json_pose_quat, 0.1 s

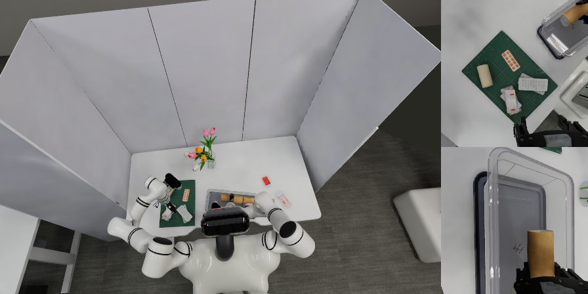R 334 -69 40, 56 -14 -82, 80 -18 58, 45. L 276 280 217, -1 0 -100, -73 -68 0, 61. Camera -110 15 1469, 50 -3 -86, -11 -99 -2
{"right": {"position": [0.334, -0.069, 0.040], "rotation": [0.238, 0.746, 0.593, 0.186], "gripper": 0.045}, "left": {"position": [0.276, 0.280, 0.217], "rotation": [0.000, 0.917, -0.398, -0.003], "gripper": 0.061}}

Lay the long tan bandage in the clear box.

{"right": {"position": [0.334, -0.068, 0.039], "rotation": [0.237, 0.745, 0.594, 0.187], "gripper": 0.058}, "left": {"position": [0.277, 0.280, 0.217]}}
